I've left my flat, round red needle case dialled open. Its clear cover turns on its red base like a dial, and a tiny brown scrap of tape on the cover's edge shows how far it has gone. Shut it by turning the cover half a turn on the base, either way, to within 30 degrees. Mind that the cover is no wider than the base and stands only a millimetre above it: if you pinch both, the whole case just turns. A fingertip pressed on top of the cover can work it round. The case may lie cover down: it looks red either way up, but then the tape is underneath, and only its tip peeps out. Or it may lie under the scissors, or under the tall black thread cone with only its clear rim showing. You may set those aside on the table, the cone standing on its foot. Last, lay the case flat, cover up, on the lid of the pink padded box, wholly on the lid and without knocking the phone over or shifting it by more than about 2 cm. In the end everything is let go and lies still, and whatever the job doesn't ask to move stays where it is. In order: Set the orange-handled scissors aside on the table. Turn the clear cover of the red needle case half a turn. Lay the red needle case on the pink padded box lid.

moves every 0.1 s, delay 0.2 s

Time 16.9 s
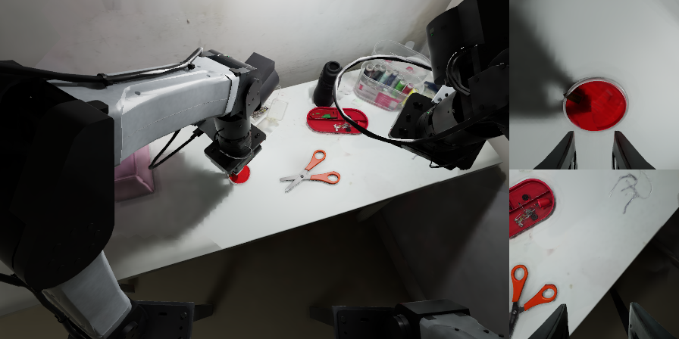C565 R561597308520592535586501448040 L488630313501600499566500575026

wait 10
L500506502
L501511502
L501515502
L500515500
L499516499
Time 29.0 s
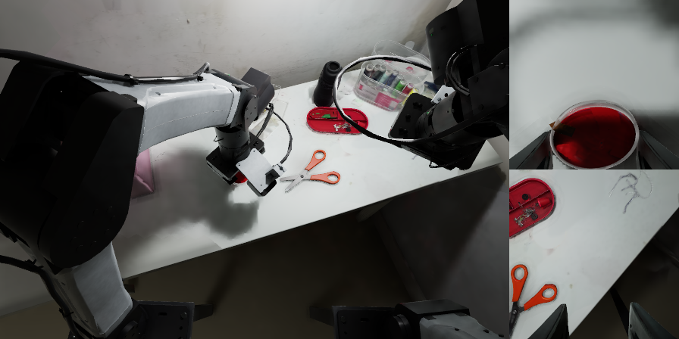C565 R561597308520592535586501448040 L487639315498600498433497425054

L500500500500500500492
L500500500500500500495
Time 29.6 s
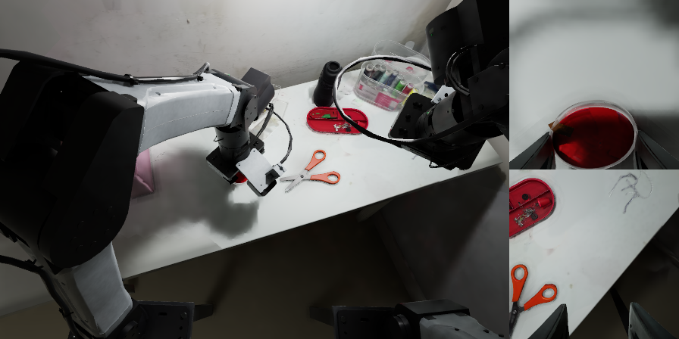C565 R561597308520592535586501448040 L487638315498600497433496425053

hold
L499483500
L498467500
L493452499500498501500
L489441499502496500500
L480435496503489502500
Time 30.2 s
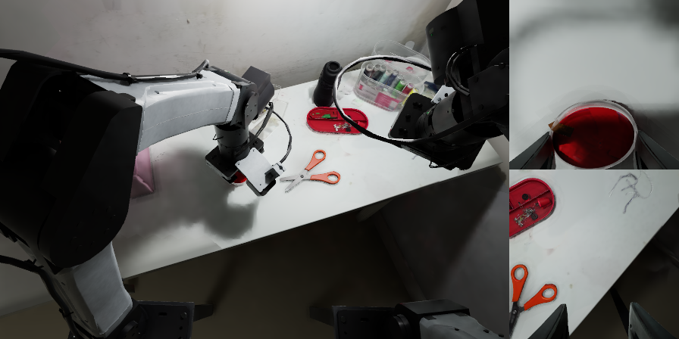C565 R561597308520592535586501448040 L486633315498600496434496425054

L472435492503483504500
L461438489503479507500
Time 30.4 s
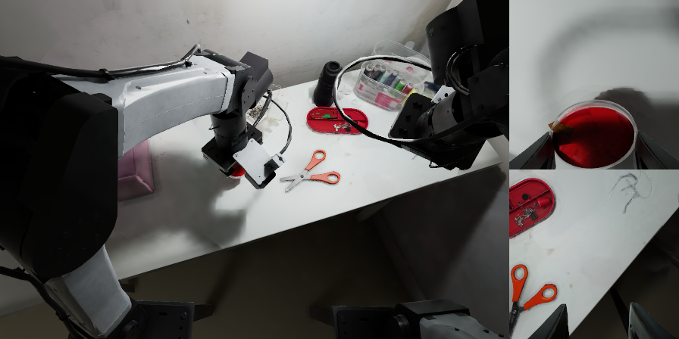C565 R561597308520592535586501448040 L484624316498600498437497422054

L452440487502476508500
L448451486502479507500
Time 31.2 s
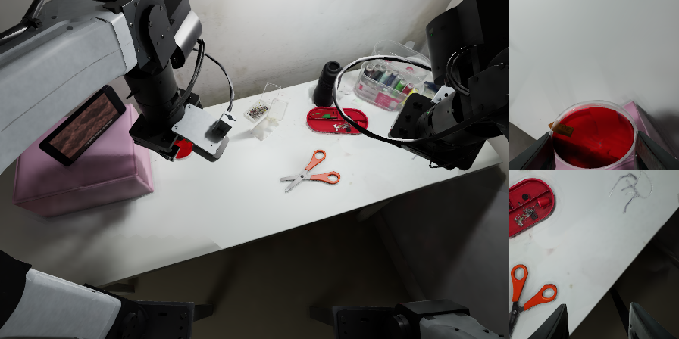C565 R561597308520592535586501448040 L461605313491600500465497406054

L466489489502496503500
L467491490503497504500
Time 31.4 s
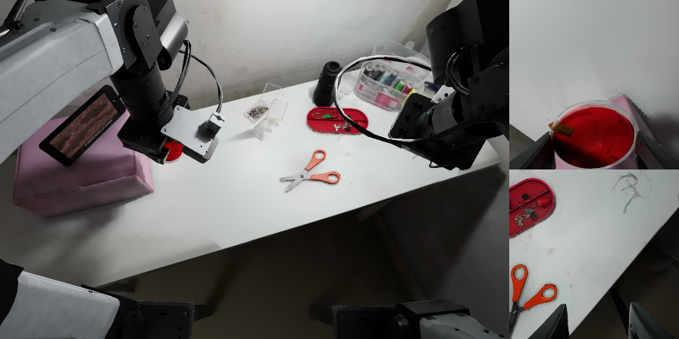C565 R561597308520592535586501448040 L454605311490599498470495405054

L465495491502496504500
L462497492502494504500
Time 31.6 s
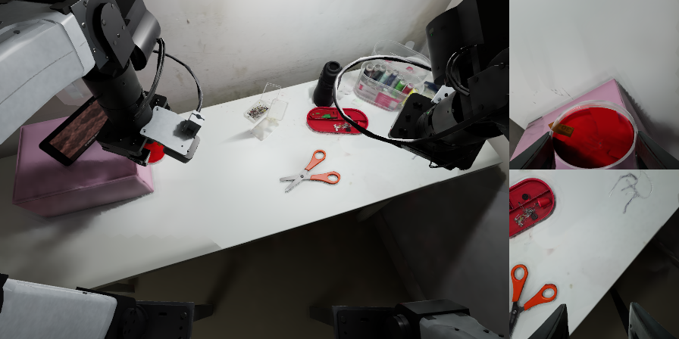C565 R561597308520592535586501448040 L447604309489599498474495404054

L462500499503496503500
L469502503504500502500
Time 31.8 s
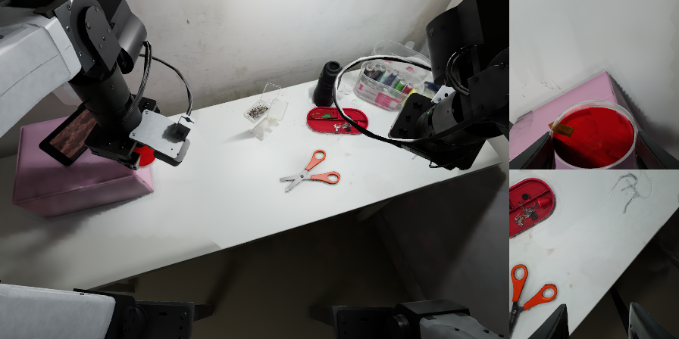C565 R561597308520592535586501448040 L442605308488599496478494403054

L474503505504502502500
L484501505504503502500
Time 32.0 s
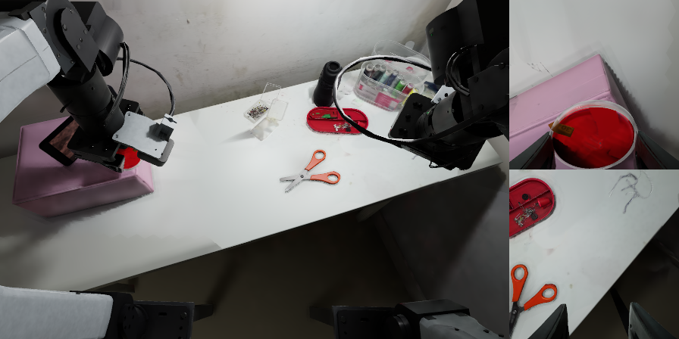C565 R561597308520592535586501448040 L437606308488599496480494402054

L488502506504503502500
L490503507503503502500
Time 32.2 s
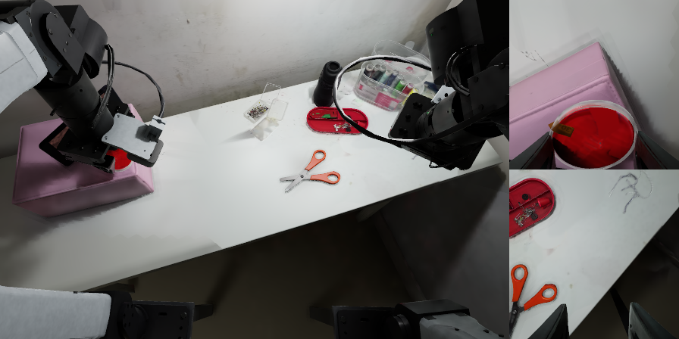C565 R561597308520592535586501448040 L433607309488599497480495402054

L489504506502502502500
L490504506
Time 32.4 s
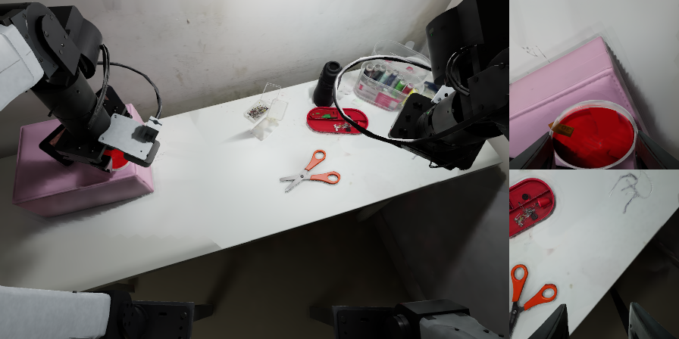C565 R561597308520592535586501448040 L432608309488599498479496402054

L492505505
L492505504
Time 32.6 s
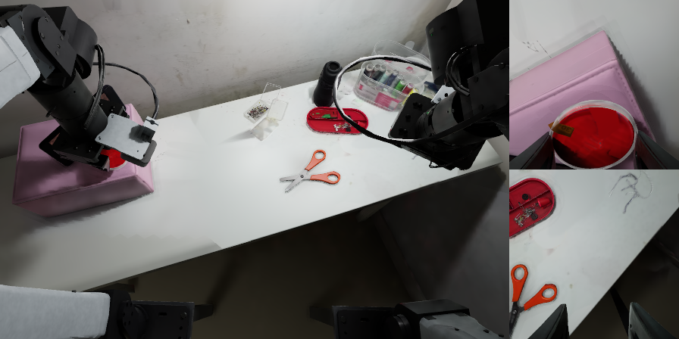C565 R561597308520592535586501448040 L431609311488599499479496402054

L492505504
L491505504
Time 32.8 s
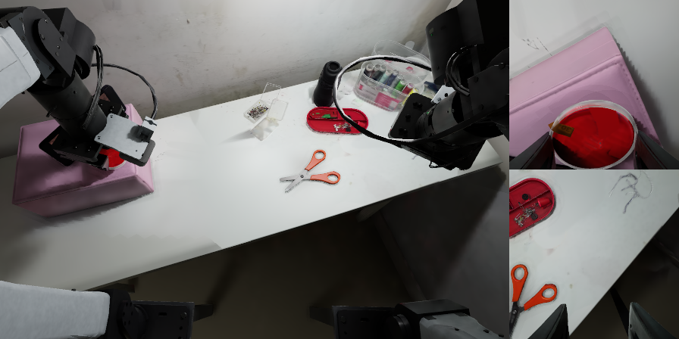C565 R561597308520592535586501448040 L430610311488599499478496402054

L494503503
L496501502
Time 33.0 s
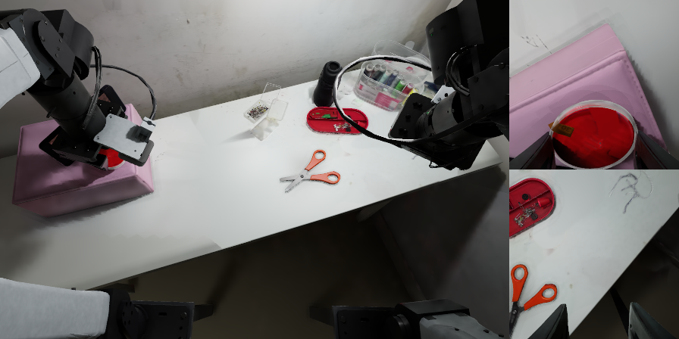C565 R561597308520592535586501448040 L429611312488599499478496402054

L498499501
L498499500
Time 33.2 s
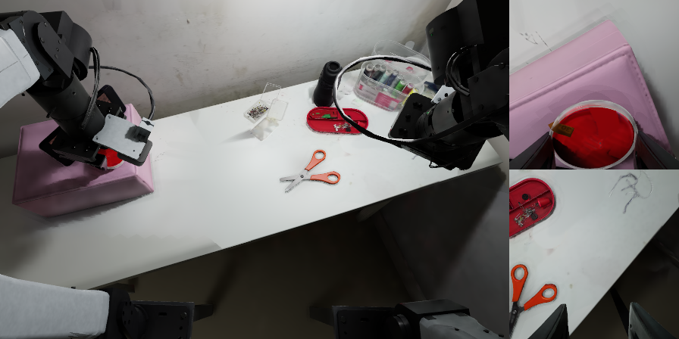C565 R561597308520592535586501448040 L428611312488599499478497403054

L498499499
L498499499
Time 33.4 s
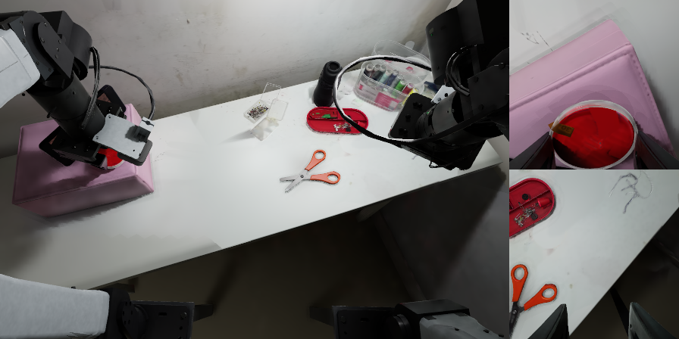C565 R561597308520592535586501448040 L428611312487599499478497403054

hold
hold
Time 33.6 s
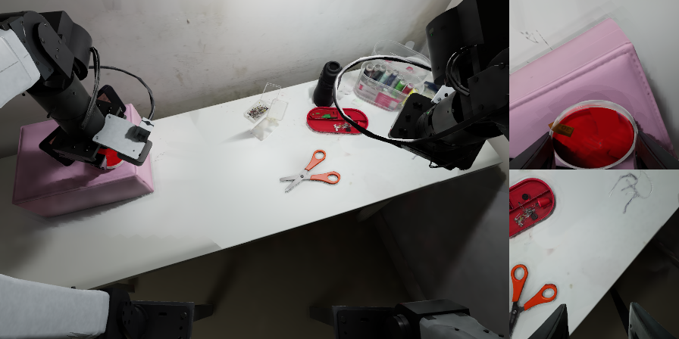C565 R561597308520592535586501448040 L428611312487599499478496403054

hold
L500502500
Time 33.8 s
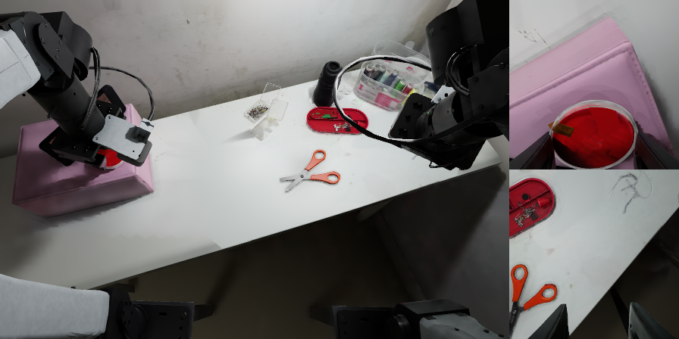C565 R561597308520592535586501448040 L428611312486599499478496403054

L500505500
L499507500
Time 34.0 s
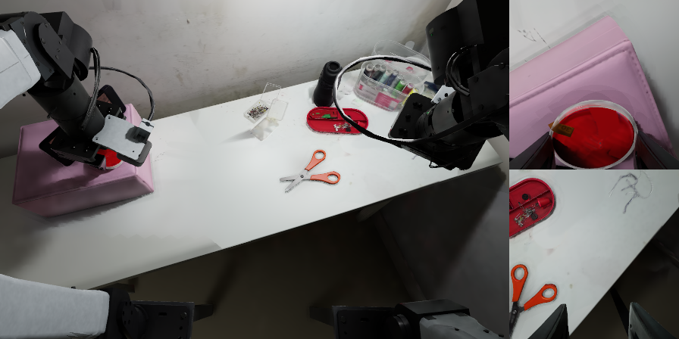C565 R561597308520592535586501448040 L428612312486599499478496403054

L499504501
L499503502
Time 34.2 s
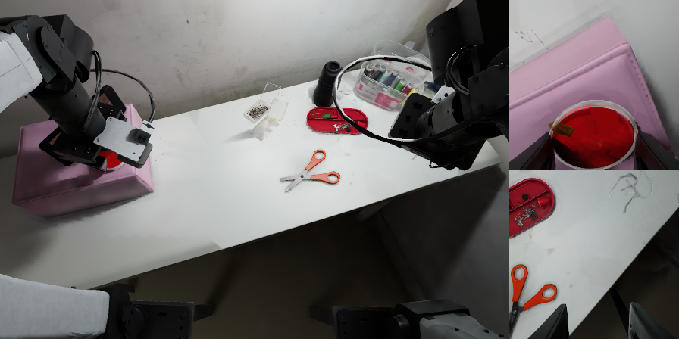C565 R561597308520592535586501448040 L428613312486599499478496403054

L499503502
L499503501
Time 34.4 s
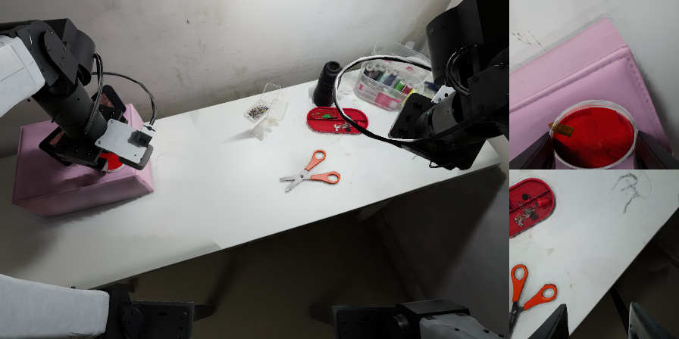C565 R561597308520592535586501448040 L428614312486599499477496403054

hold
hold
